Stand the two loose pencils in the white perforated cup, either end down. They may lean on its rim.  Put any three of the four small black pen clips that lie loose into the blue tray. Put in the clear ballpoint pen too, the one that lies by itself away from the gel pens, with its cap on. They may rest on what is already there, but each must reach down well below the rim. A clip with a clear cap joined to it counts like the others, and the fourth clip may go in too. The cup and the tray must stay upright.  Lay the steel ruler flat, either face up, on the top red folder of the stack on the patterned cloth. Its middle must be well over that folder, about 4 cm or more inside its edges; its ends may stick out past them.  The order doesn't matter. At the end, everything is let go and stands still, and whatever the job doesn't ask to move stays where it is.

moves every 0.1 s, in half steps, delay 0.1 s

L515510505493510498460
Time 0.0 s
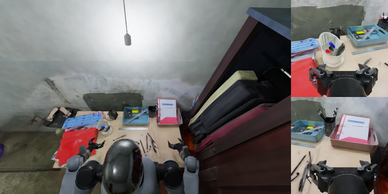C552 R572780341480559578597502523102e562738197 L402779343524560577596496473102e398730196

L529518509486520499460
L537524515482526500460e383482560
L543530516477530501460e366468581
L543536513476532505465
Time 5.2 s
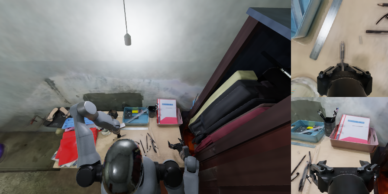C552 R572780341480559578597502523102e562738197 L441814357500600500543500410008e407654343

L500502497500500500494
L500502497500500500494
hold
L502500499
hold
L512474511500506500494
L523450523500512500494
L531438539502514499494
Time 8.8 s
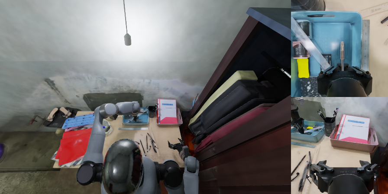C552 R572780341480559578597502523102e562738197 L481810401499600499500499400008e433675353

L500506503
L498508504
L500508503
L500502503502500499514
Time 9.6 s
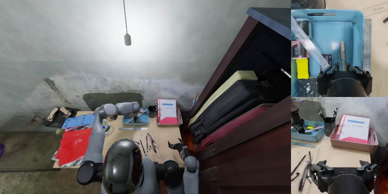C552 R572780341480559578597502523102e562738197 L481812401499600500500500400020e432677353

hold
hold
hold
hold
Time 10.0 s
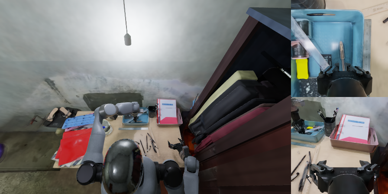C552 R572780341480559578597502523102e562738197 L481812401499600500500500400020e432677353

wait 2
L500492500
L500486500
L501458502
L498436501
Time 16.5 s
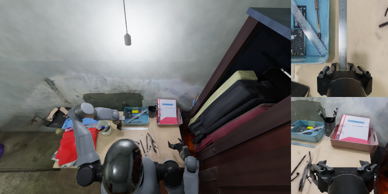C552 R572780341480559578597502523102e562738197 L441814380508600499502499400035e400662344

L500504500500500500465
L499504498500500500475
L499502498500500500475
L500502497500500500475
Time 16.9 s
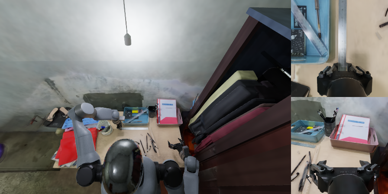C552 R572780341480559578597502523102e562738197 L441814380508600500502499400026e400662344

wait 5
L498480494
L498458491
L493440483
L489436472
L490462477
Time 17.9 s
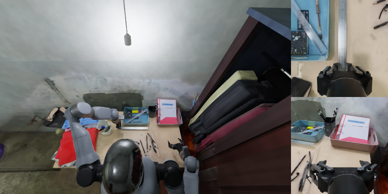C552 R572780341480559578597502523102e562738197 L441805378508600500502500400026e398656341

L496488490
L498500494
hold
hold
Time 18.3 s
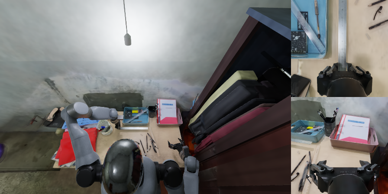C552 R572780341480559578597502523102e562738197 L440802376508600500502500400026e397653339

hold
hold
hold
R475510511498500501460 L494498487
R450518522495502504460 L486496472500496500490
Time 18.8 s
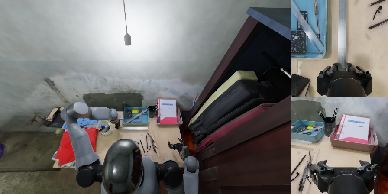C552 R571781342481559578597502523097e563739197 L440802376508600500502499400026e396652338

R434518531494500505460e527512519 L478494453500494500490
R433516532495500504460e538512522 L473492439500494500490
R433520532495498504464 L469492431497494500490
R433520535495500507477 L468494433497494500490
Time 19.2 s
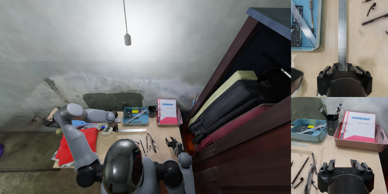C552 R560785347480562576598505521041e568741202 L434801367508600500506500400026e389650333

R439520540494500505491 L462494438500494500490
R438524536491498502500e644474573 L457494439499492498490
R440528534490496501500e629484592 L454494445499494498490e471478461
R439526537490496504500 L449494451500494500490e477478462
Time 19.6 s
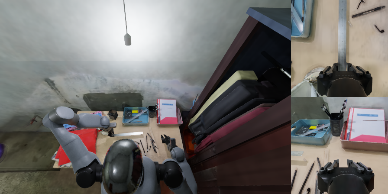C552 R548789356479565573598510518025e587742214 L425800355508600500511499401026e381647325

R445524540490500504500 L446496457
R446524542489500502500e565514619 L443498459
R445526543486500502500e557514631 L440498468
R448524543484504503500 L438498472
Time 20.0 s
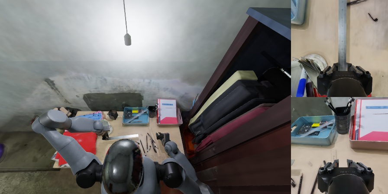C552 R537795363478571567598515516025e601744236 L413799347508600501513500401026e376643316

R446524539479508503500 L435498477
R444526533476510503500e500528636 L433498481e467500457
R452522518473512500500 L431500488500496500490e469502458
R459522499470516499500 L429500495
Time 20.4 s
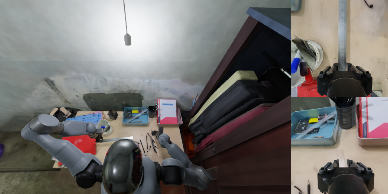C552 R527801369481581555598519505025e603750261 L400799341508600500513499401026e370642308

R463514479470518499500e460534570 L427500495
R473512463470520499500e473518563 L425500494
R481508451472518498500 L425500494
R485508441473518497500 L425500497e481504472
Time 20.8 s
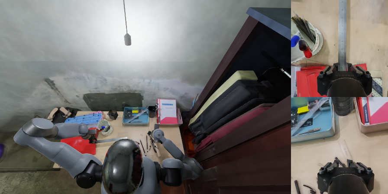C552 R521805363488592537598518487025e597755277 L386799339508600500514499401026e367641302

R487506437473520497500e569404615 L424500495e481506472
R503504436474518491500e570380625 L427500495
R511500440479514489500 L425500494501496502490
R507500438482512492500 L424500495
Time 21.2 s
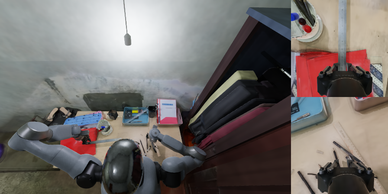C552 R518806349494598518594511469025e604742295 L371799337508600500515499401026e364642298

R502500442485512495500 L422500494
R503500452488510495500e507452544 L422498494
R503500460489508496500e503462537 L422498494
R503500470492506497500 L424500495e483516483
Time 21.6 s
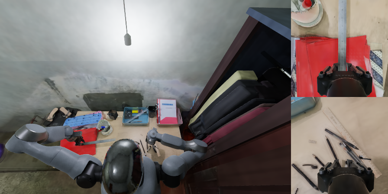C552 R518807337499600507591504459025e607732305 L357799335508600500515499401026e362643295

R502500475492506497500 L421500495e481518482
R499500474493504498500e499478523 L424498495501496502490
R498500483496504498500e501474523 L421498495
R501500486496502498500 L421498495
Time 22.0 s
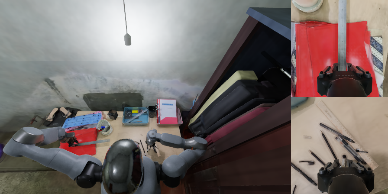C552 R519807332501600501589500455025e607728308 L343799333508600501516499401026e359646292

R501500492 L420498493
L420500491
Re501466526 L421500489
Re502458530 L427500490
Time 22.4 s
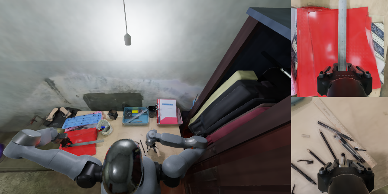C552 R519807330501600500589499455025e607726310 L328799331508600501517500401026e356650291

R504498505 L451498495
L459502496
L462508496
Re500464524 L469506498e484524485
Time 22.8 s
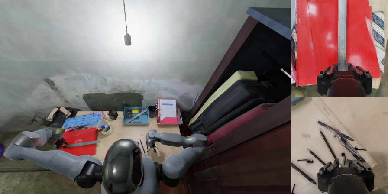C552 R519807330501600500589499455025e607722313 L319800329508600501517499401026e354654290

Re498460525 L476508503e485522483
R504500505 L480510507
L481510503
L487510501
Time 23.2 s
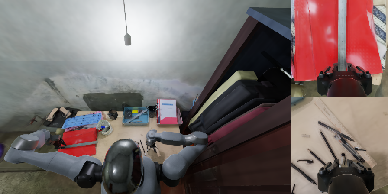C552 R519807331501600500589499455025e607718315 L314803329508600501517499401026e351659288

Re499474517 L490510501
Re497472518 L491508502
R503500503 L494504502
L494506502e492514488
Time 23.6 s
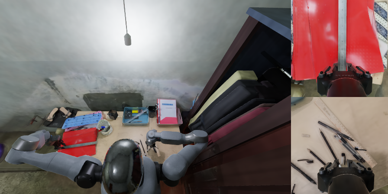C552 R519807330501600500589499455025e607715317 L313805329508600501517499402026e350661287

L493508501e490518485
L494506505
L494500508500498500514
Re498484510 L497498505500498500513
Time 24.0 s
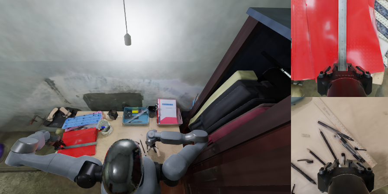C552 R519807330501600500589499455025e607715318 L312806328508600500517499401027e349664285

Re498484510 L497498503501498502511
hold
hold
L498498504
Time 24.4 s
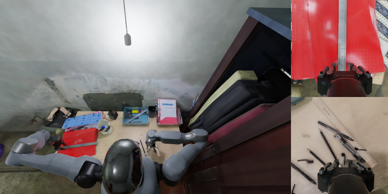C552 R519807330501600500589499455025e607713319 L312806328508600500518499402038e349664285

hold
hold
hold
hold
hold
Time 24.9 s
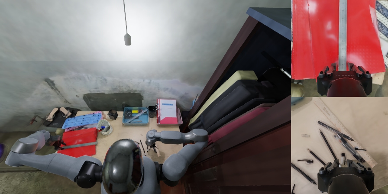C552 R519807330501600500589499455025e607713319 L312806329508600501518499402038e349664285

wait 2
R503512497
R505520496
R506520495
R503516497
R503516500
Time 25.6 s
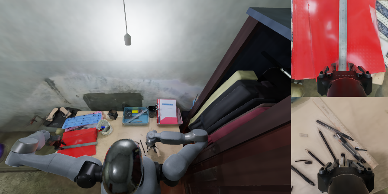C552 R519810330501600500589499455025e606714318 L312806329508600501518499402038e349664285

R502514499
R502510499
R502510499
R500512500
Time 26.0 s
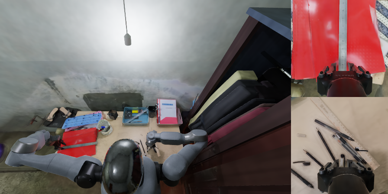C552 R519812330501600500589499455025e606715318 L312806329508600501518499402038e349664285

R500510497
R500506497500500500475
R500504500500500500475
R500502500500500500485
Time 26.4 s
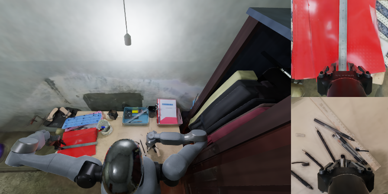C552 R519814330501600500589499455016e606715318 L312806329508600501518499402038e349663285

R500502500500500500485
R500502500500500500485
hold
R500490503 L511474498
R500478506 L523450499
R497456518 L544452499499508498481
R496440525 L564472491499512498481
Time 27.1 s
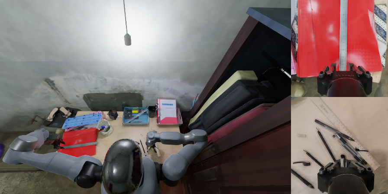C552 R519811330501600499589499454016e606714319 L314799330506600501518500402035e352657286

R490444546506492500490 L579490487500514497486
R488456559507484499490 L582502487499516496500
R487470567509482498490 L583508486497516497500
R487480573509482498490 L581506490499516498500
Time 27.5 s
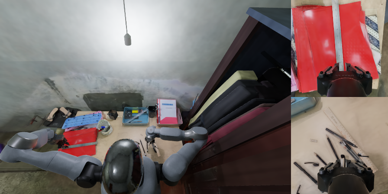C552 R517801339501600502592499461016e605710322 L327797328507600500507500400020e356648287

R487482573509482498490 L583504491500516497500e509480492
R488482574507484499490 L583504491500516497500e508484491
R488482574507484499490 L583504494499516498500
R488482574509484498490 L583504494499516498500
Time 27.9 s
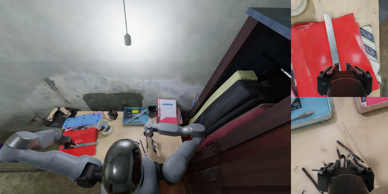C552 R514798353502600508597500474016e601707327 L342797327506600499496500400020e358644287

R485482571509484498490 L583504494500516497500
R484482573507484499490 L581504490499516496500
R485482574507482499490 L581502493500516497500
R487482576509482498490 L581502493499516498500
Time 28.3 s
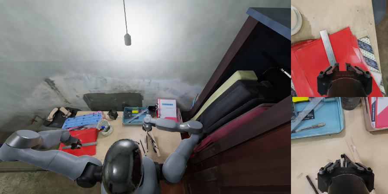C552 R511795367502599513599500487016e596705332 L356798326507600499485500401020e360641287

R485484574509484498490 L584504490499516498500
R485488574507486499490 L581504490499516498500
R487490573504492499490 L581504490499516498500
R488490574 L580504491499516498500
